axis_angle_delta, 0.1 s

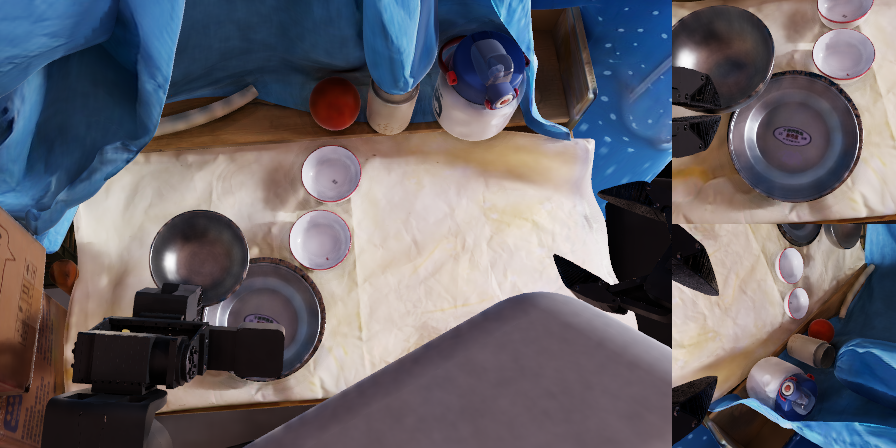R 291 -287 208, 69 35 -64, 60 -77 22, 80. L 337 158 91, 33 -10 -94, -88 31 -35, 4. Camera 150 26 889, 29 -8 -95, -25 -97 0

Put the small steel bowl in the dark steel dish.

right position: 0.4 1.7 -0.8; rotation: -0.37 0.03 0.93 5.2; gripper: 7.4
left position: -2.3 -1.2 0.1; rotation: 0.18 0.23 -0.96 6.1; gripper: 0.0
